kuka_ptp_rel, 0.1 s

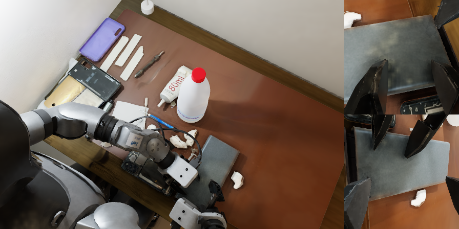R joints -44 -118 108 -21 0 -25 -22, 139 -269 76, 55 31 -77, 82 -4 57, 80. L joints -66 -5 -76 23 -34 33 -23, 152 -229 36, -19 -76 -62, -97 25 -1, 46. Camera 88 -199 755, 29 14 -95, 45 -89 1

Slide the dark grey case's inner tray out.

R: PTP_REL {A1 0.21, A2 0.08, A3 -0.07, A4 0.11, A5 -0.03, A6 0.04, A7 -0.11}
L: GRIP(46.0)
